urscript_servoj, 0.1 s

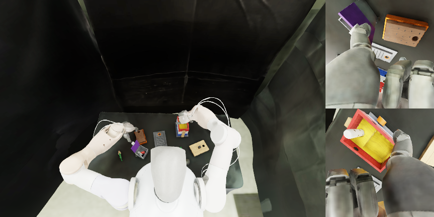R joints 123 -19 -68 72 -122 -37 24, 563 -158 173, 50 -13 -85, -3 -99 13, 93, tips -62 -44 199, -61 -157 198, -22 -78 97, -3 -80 91, 16 -85 80. L joints 93 -70 -12 102 -106 22 8, 438 255 152, -8 0 -100, 93 -35 -8, 86, tips -58 50 198, -56 151 197, -25 78 97, -3 80 93, 15 86 83. Camera -113 10 1352, 56 0 -83, 0 -100 -1
servoj([2.1529, -0.3257, -1.1853, 1.2557, -2.1379, -0.6523, 0.4232]) # right
rq_move(5) # right
set_thumb([-0.062, -0.044, 0.199]) # right
set_index([-0.061, -0.157, 0.198]) # right
set_middle([-0.022, -0.078, 0.097]) # right
set_ring([-0.003, -0.080, 0.091]) # right
set_little([0.016, -0.085, 0.080]) # right
servoj([1.6184, -1.2223, -0.2154, 1.7815, -1.8507, 0.3864, 0.1465]) # left
rq_move(31) # left
set_thumb([-0.058, 0.050, 0.198]) # left
set_index([-0.056, 0.151, 0.197]) # left
set_middle([-0.025, 0.078, 0.097]) # left
set_ring([-0.003, 0.080, 0.093]) # left
set_little([0.015, 0.086, 0.083]) # left

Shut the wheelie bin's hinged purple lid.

rq_move(1) # right
set_thumb([-0.062, -0.045, 0.199]) # right
set_index([-0.060, -0.156, 0.198]) # right
servoj([1.6035, -1.2127, -0.2235, 1.7720, -1.8569, 0.3677, 0.1375]) # left
rq_move(23) # left
set_thumb([-0.057, 0.050, 0.198]) # left
set_index([-0.056, 0.150, 0.198]) # left
